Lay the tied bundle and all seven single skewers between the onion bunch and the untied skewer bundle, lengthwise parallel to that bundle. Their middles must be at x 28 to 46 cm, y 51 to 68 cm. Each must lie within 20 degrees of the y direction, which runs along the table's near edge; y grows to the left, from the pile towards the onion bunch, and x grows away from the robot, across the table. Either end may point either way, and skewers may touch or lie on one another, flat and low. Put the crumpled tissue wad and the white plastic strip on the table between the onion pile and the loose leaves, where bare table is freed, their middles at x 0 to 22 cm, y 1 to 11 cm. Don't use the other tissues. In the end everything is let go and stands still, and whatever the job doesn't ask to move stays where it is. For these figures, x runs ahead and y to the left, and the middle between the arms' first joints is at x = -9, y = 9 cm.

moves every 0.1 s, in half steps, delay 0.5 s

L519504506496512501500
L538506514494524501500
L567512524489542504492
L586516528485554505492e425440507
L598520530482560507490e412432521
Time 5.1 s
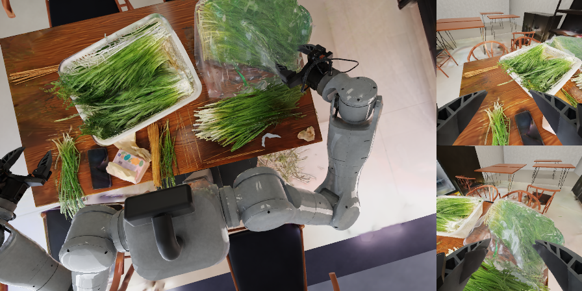C589 R553689322452558566581499559079e586684209 L364691250512558581599500485079e400684144

L600522531482562509494
L602520531483562511491
L602520531485562513493
L603520525487564514491
L600518520489564514494
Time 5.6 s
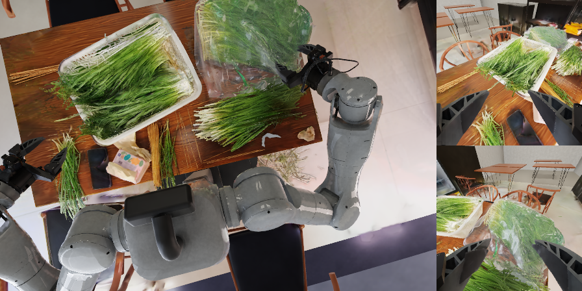C589 R553689322452558566581499559079e586684209 L384694257541567562583501444068e385674150

L595520513492562517493
L594522509494562519495
L594522499494564519494
L591522492496564520500
L590524488498562520495
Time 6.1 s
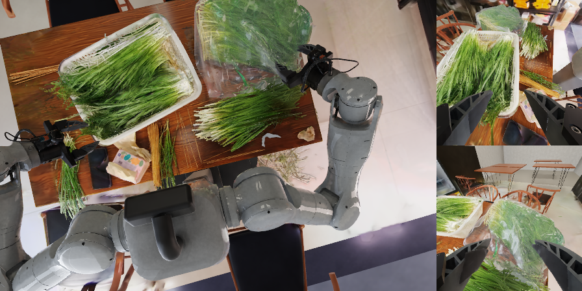C589 R553689322452558566581499559079e586684209 L408698264556578528544500410056e366659169

L591526482500562520500
L591524476504562519500
L591524474507564518500e548460634
L589528473509564518500e564468634
L591530474511564517500
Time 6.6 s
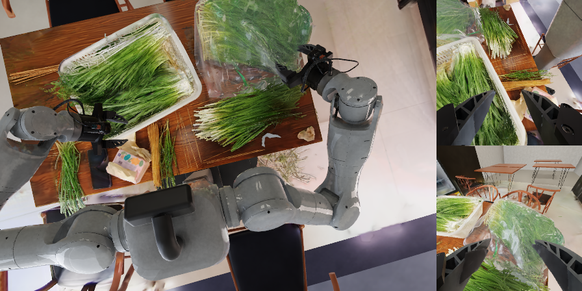C589 R553689322452558566581499559079e586684209 L432703265547588495488501401048e359639202

L588544477515562517494
L586558479517562516494
L573582482518554514500
L562602488520548514500
L541612490518538514500
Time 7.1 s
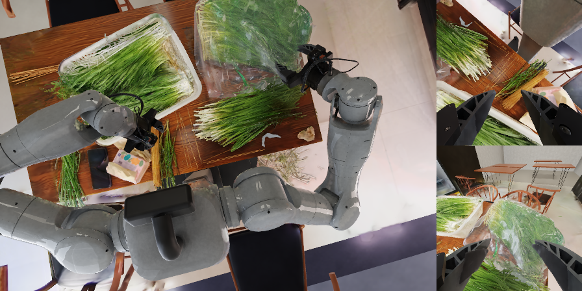C589 R553689322452558566581499559079e586684209 L455710259523595481435501424046e373627236

L528612492514528509500e606524550
L515586495511518506500e583514531
L504562499509514506500
L504532501504506503500
L500510498e514500503
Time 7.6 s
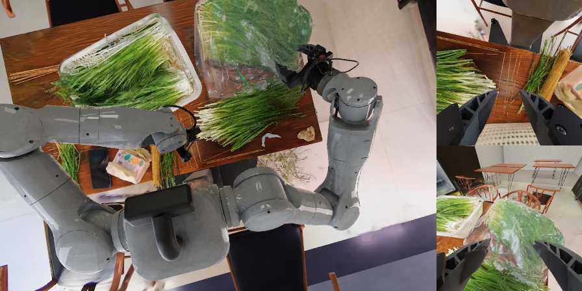C589 R553689322452558566581499559079e586684209 L473732257504600494407501462041e400627261

Le508494500
hold
hold
hold
L500502500
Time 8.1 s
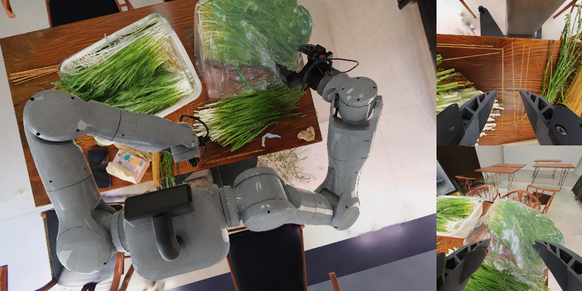C589 R553689322452558566581499559079e586684209 L476745256500600500404500471041e414631267

L500506500
L500506500
L500506498e523482499
L502506498e527478499
L497506505
L499506504
L500506500
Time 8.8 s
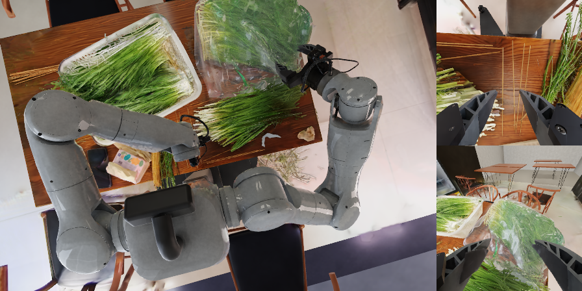C589 R553689322452558566581499559079e586684209 L476746256500600500404500471041e416630267

L502506498e518488500
L502506498e523486499
L497506505
L497506504
L500506500
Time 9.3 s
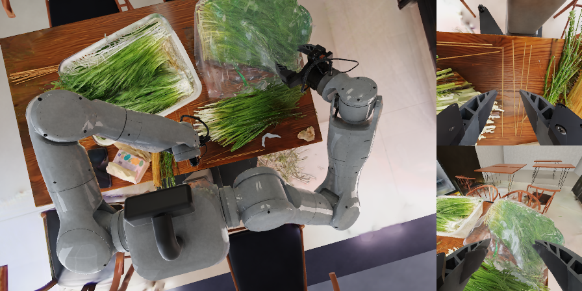C589 R553689322452558566581499559079e586684209 L476747256500600500404500471041e419627267

L502506498500498500500
L502506498e518492500
L500506498e521488498
L497506504
L499506504
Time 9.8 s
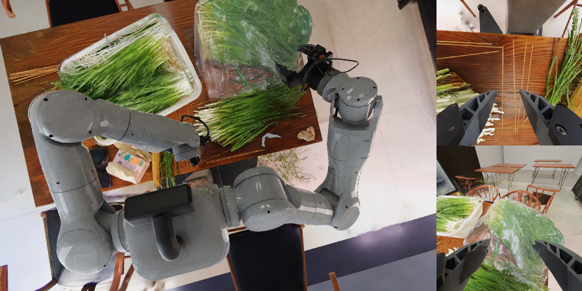C589 R553689322452558566581499559079e586684209 L476749256500600500404500471041e422626267

L500506500
L500506498
L500506498
L502506500e513496498
L500508500e515496499
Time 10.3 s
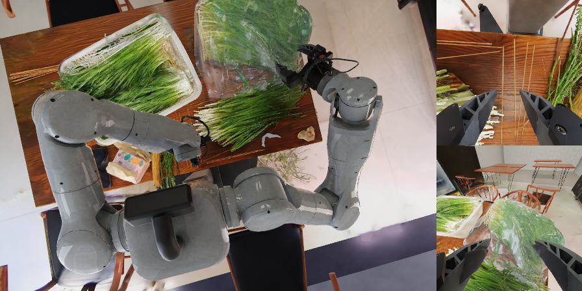C589 R553689322452558566581499559079e586684209 L476750256500600500405500470041e425625267

L498506502
L500504502
L500504500
L500506498
L500508498
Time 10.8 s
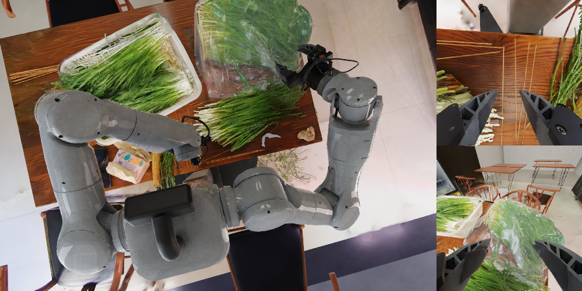C589 R553689322452558566581499559079e586684209 L477752256500600500404500470041e426626267

L500506500
L500506500
L502506498
L502506498
L500506500
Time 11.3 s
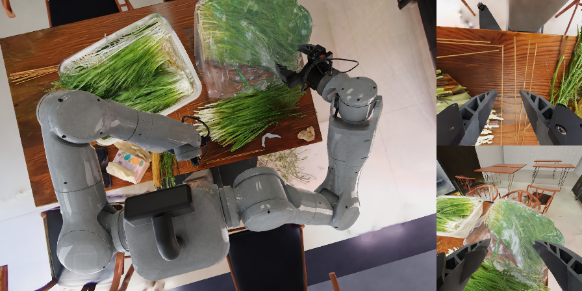C589 R553689322452558566581499559079e586684209 L476753256500600500405500470041e427626267

L500506500
L500506500
L500506500
L500500500
hold
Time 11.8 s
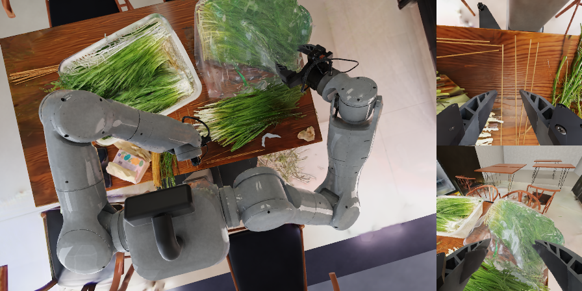C589 R553689322452558566581499559079e586684209 L476754256500600500405500470041e427627267

L500496500
L498494500
L500496500
hold
L500500498
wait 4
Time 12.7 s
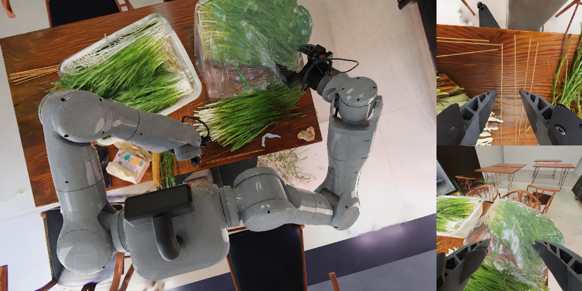C589 R553689322452558566581499559079e586684209 L476754256500600500404500471040e427627267

hold
L500502500
L500502500500500500460
L500502500500500500460
L500500502500500500475
L500500502500500500495
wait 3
L501484496500496500500
L502468492
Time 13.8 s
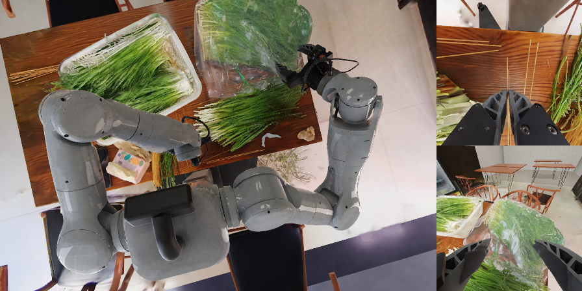C589 R553689322452558566581499559079e586684209 L476754256500600500404500471000e427626267

L506458479500486498500
L511458467500476500500
L514462464500480500500
L513466468500484498500
L508480481500492498500
L506492493
hold
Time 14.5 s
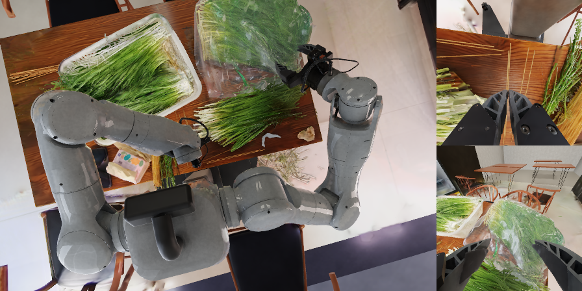C589 R553689322452558566581499559079e586684209 L477747253499600500409499459000e424624266

hold
hold
hold
hold
L487506505500508500514
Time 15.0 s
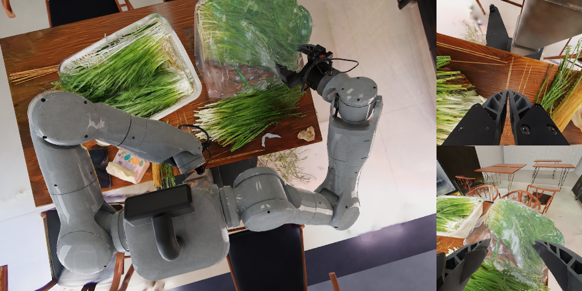C589 R553689322452558566581499559079e586684209 L478743249500600500412500453000e422623266

L473512513500516500510
L457518520500522502518
L453520521500526502511
L455516519500522500515
L462514517500518500510
L476508509502510502505
L489502502
L498500500
hold
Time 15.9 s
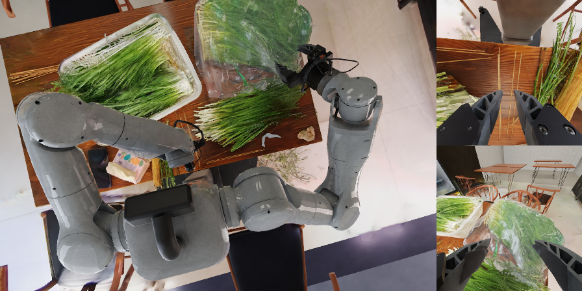C589 R553689322452558566581499559079e586684209 L470746253501600500404501472025e421620264

hold
L500508502
L502514502
L502516500
L502516500
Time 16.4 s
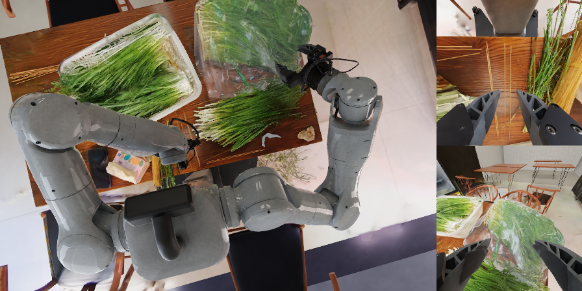C589 R553689322452558566581499559079e586684209 L467747254500600500403500476029e420619264

L502518500
L500518500
L500516500
L500516500
L500514498
L500510498
